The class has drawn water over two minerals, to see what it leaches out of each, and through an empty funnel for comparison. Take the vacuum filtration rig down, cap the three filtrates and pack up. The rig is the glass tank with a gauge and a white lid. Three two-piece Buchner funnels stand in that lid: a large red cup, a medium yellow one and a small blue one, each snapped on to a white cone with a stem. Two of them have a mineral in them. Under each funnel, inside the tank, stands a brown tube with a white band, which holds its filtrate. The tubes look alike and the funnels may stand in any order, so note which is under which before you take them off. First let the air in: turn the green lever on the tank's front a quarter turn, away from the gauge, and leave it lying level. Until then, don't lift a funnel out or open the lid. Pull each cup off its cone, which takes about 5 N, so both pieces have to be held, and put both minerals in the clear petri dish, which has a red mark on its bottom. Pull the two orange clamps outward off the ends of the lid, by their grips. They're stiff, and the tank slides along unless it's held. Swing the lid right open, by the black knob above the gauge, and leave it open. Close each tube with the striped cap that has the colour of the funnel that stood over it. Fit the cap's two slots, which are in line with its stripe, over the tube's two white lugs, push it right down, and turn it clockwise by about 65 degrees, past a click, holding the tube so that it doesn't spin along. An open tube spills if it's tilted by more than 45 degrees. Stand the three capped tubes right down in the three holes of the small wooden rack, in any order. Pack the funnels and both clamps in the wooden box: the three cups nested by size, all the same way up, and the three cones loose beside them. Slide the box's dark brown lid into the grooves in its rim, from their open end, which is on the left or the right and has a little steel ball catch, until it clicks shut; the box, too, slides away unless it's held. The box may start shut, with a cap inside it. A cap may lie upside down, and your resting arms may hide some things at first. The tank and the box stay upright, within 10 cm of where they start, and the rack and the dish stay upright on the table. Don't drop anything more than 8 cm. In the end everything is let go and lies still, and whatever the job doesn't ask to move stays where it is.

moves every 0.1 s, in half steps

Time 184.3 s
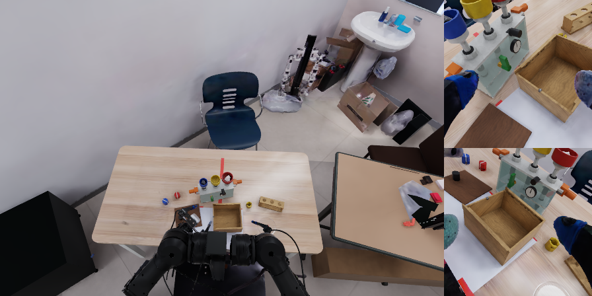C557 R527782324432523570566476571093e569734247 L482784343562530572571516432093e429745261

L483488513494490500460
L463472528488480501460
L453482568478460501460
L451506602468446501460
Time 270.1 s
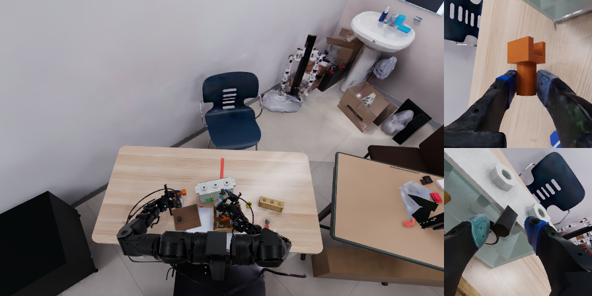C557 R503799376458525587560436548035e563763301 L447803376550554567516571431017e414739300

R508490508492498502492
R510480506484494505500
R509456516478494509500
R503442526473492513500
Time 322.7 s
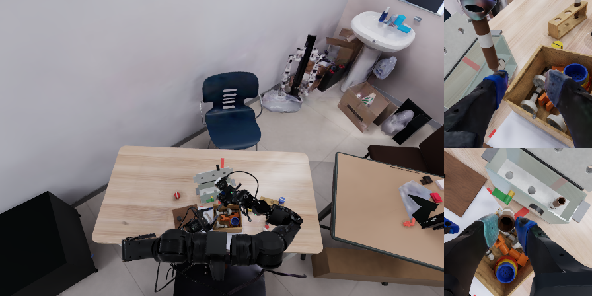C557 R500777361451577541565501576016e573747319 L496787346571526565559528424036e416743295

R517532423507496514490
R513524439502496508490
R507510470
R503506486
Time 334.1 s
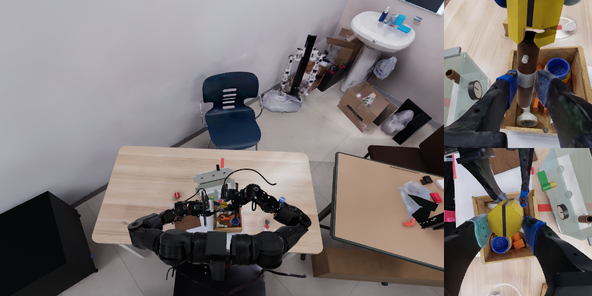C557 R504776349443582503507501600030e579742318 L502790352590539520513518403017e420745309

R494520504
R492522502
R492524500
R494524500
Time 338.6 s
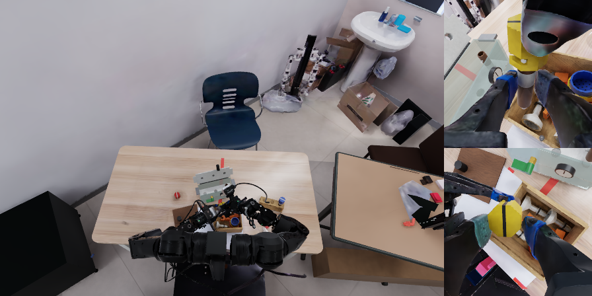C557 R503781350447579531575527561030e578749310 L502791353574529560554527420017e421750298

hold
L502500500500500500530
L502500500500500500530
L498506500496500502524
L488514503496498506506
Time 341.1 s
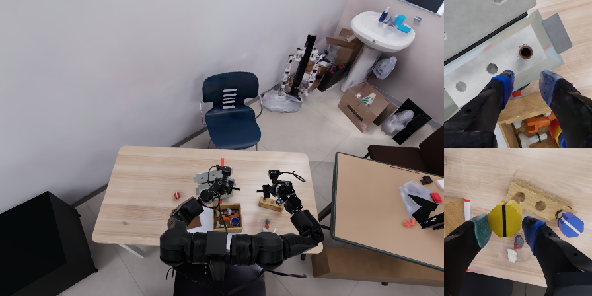C557 R560790371483594528598514511030e587739305 L507796385510591539597499477025e460755329

R508518508 L520496543478478507500
R498512502 L511498518490490502500
R500506500 L506496506
L504496500
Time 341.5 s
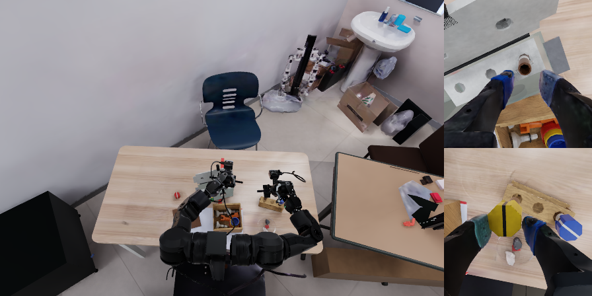C557 R561791372483594528598514511030e586740306 L509796389505594534599500484025e467751333

L504496500
L504496500
L504498500
L504498500
L504498500
L504498500
L502498500
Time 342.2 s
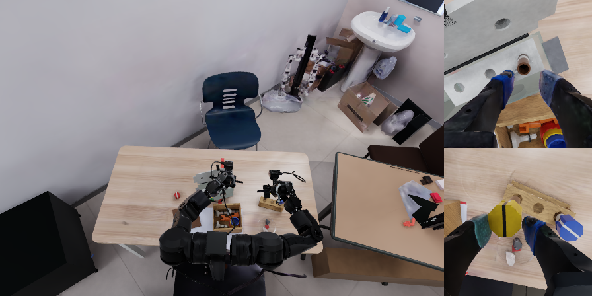C557 R561792372483594528598514511030e586740306 L509796389506594534599500484025e467751333

hold
hold
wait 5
R500500500500490500490 L498510502
R500500500500478500490 L498518502
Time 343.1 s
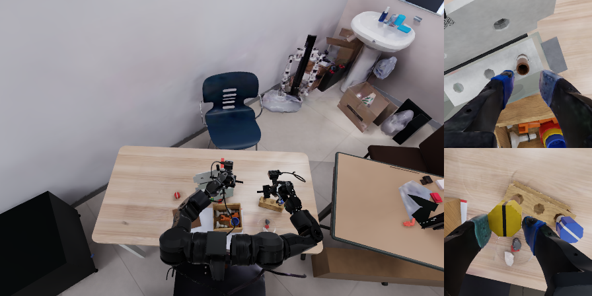C557 R560792372481594528598514517030e586740306 L509796389506594534599500484025e467751333

R502502498500464498490 L498536500
R502500500500454496490 L500550498
R502502500500456496490 L500550492
R502500502500460496490 L500538492
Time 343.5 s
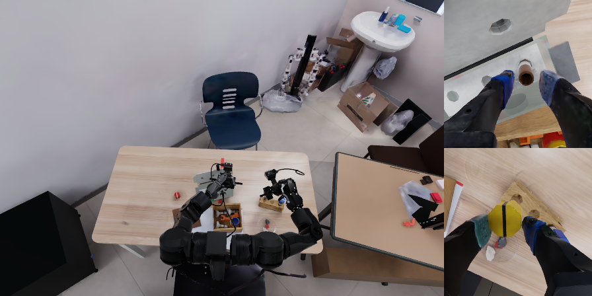C557 R560792371476594522588512546030e586739307 L509803390506594535599500484025e469752332

R502502500500478498490 L502520496
R502504502500494498490 L502512494
R500518500 L502508496500500500475
R498532500 L502508496500500500475
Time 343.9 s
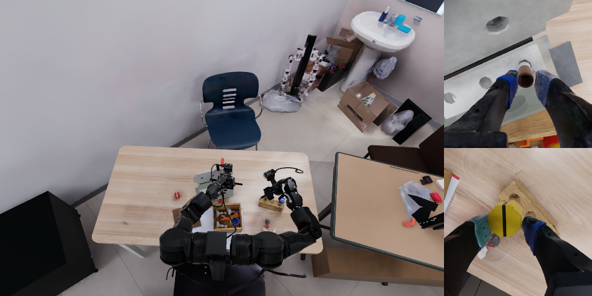C557 R561794372476595521585511551030e585739308 L509804390506594534599500484016e469752332

R498538498 L502508496498502502484
R500540496 L502508496500502502484
R500540498 L500506496500500500484
R498540498 L498506496
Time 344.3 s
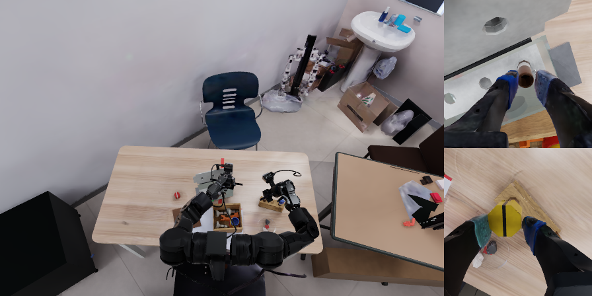C557 R561801372476595521585511551030e584742309 L509804390505593535599500484016e470752332

R500532496 L498506496
R500524496 L500506496
R500512498 L500506496
R498506498 L498504496
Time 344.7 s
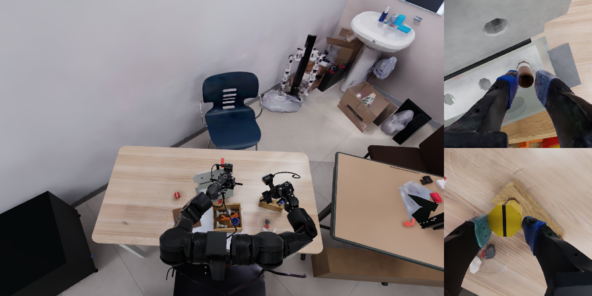C557 R561805372476595520585511551030e583743309 L509804390506593535599500485016e470753331

L498504496
L500504496
L500504496
L500504496
L498504496
L500504496
L500504496
L498504496
L498504496
L500504496
L500504496
R500500500500500500514 L498504496498500500514
R500500500500500500512 L498504496498500500506
R504482496500500500510 L498504496
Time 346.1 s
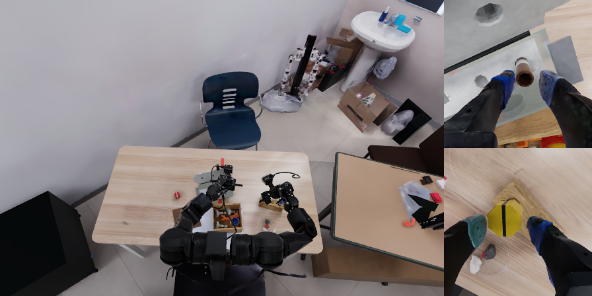C557 R561805371476595520585511551040e583743309 L509806388507594533599498485024e469753331

R506462492 L496494506
R508450490 L498494506
R508450492 L498498504
R504468498 L498498504
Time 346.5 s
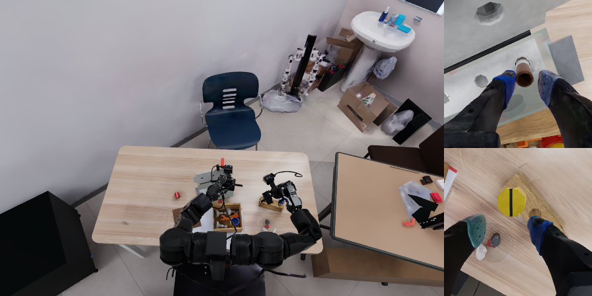C557 R561798369475595519584512552041e586740307 L509806388507594533599498485022e469753331

R502484502 L498496504
R502494502 L498496504
R502494502 L498496506
R502494504 L498496504502500502478
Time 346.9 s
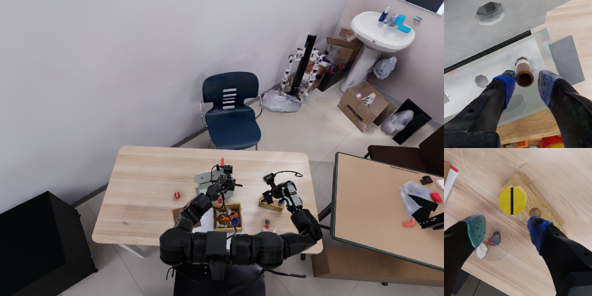C557 R561797369475595519584512552041e586740307 L509806388507594533599499485019e469753331

R502494504 L498496504500500502478
R502496502 L500496504500500502484
R502496502 L500498502500500500484
L498500502500500500484
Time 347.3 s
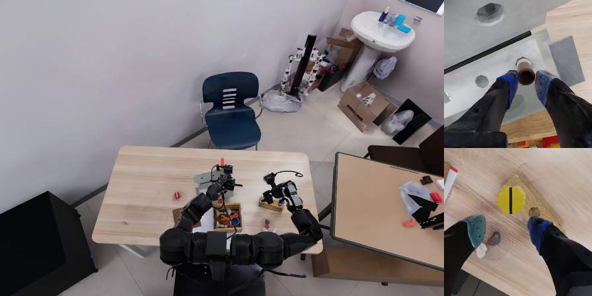C557 R561797369475595520585511552041e587739306 L509806388506594533599499484016e469753331

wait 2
R480494493508490508500 L498492500
R459490484519480515500 L498484500
R430488465529464525496 L498470500
R412484452537452530500 L498462502
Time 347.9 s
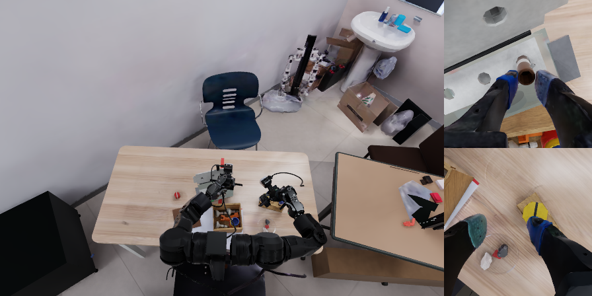C557 R554794367463589528577512563040e589738302 L509804388506594533599499484016e469753331

R401482446542446534500 L500458502
R401482444540448534500 L500456502
R401484444540448536500 L500456502
R401482444540448536500 L498456502
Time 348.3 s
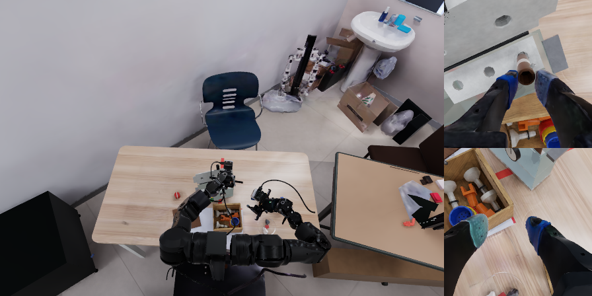C557 R533789357430563533542499591037e590737294 L509795388506594532599499485016e467751334

R405484446538452534500 L500454502502504500490
R408482448536454534500 L502454502502506500490
R438490465521470523500e491516514 L504458504502520500490
R469500481509484512500e499500518 L504462502502534500490
